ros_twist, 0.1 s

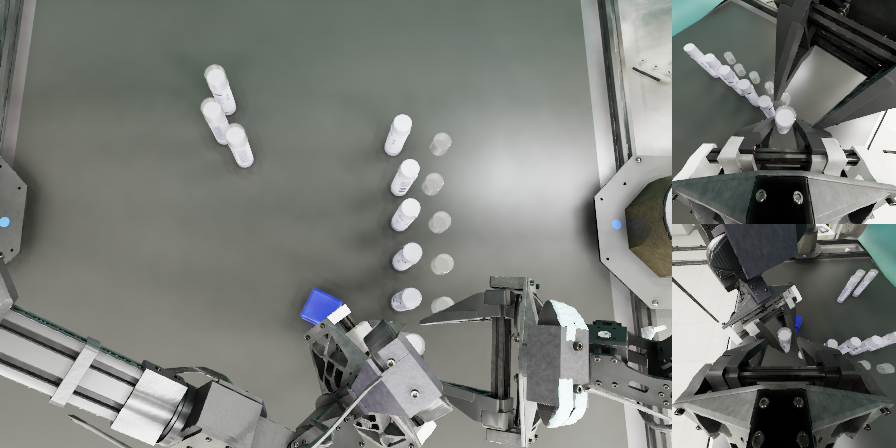R -152 -124 134, 7 85 -52, 100 -8 1, 49. L -146 -103 84, 47 -60 -65, -79 -61 0, 21. Camera -137 -3 677, 21 -3 -98, 1 -100 4

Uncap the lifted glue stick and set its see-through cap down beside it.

right_twist: {linear: {x: 0.003, y: 0.034, z: -0.027}, angular: {x: 0.00, y: 0.00, z: 0.00}}
right_gripper: {position: 0.050}
left_twist: {linear: {x: -0.002, y: 0.004, z: 0.000}, angular: {x: -0.03, y: 0.01, z: -0.03}}
left_gripper: {position: 0.011}
